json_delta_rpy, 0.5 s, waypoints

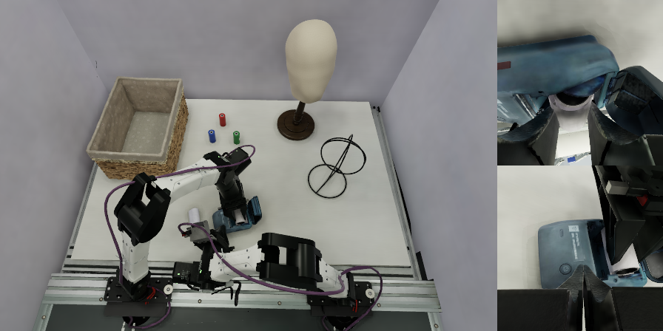R 184 60 58, 98 -3 -20, 6 -89 45, 0. L 226 6 48, -12 -24 -96, 23 -95 21, 26. Camera -134 -28 991, 51 1 -86, 2 -100 0

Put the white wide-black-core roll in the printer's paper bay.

{"right": {"position": {"x": -4.9, "y": -4.0, "z": -29.1}, "rotation": {"roll": -1.1, "pitch": 5.8, "yaw": -0.1}}, "left": {"position": {"x": -0.5, "y": -0.1, "z": -17.0}, "rotation": {"roll": 0.2, "pitch": 0.2, "yaw": 0.0}, "grip": 0.09}}
